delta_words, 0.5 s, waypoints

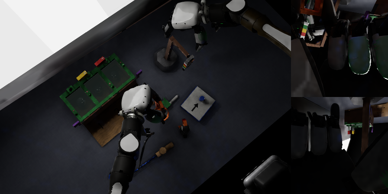R 133 1155 469, -24 78 -58, 89 -7 -46, 95, tips 25 134 70, 27 12 78, 19 75 5, 35 73 -7, 50 72 -24. L 55 1111 225, 88 40 27, -36 18 91, 25, tips 39 -103 65, 38 -52 68, 19 -76 8, 34 -74 -5, 46 -74 -24. Camera 1218, 0 97 22, 100 0 0

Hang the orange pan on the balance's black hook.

R right 0 tipaway 0 L right 41 up 9 away 91 tipaway 12 ccw 21 tipleft 3 close 25t500500500i500500500
